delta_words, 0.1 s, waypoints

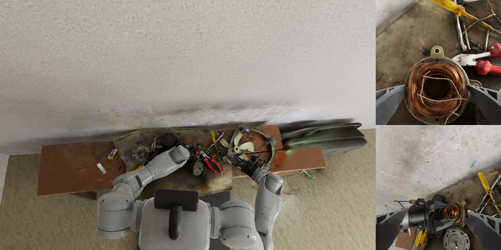R 253 1236 224, -68 39 62, 56 82 9, 79. L 43 1430 294, 33 90 28, 65 -1 -76, 78. Camera 1494, 1 95 32, 100 -1 0

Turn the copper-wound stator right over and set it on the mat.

R right 0 tipaway 0 L left 1 down 3 away 1 tipaway 0
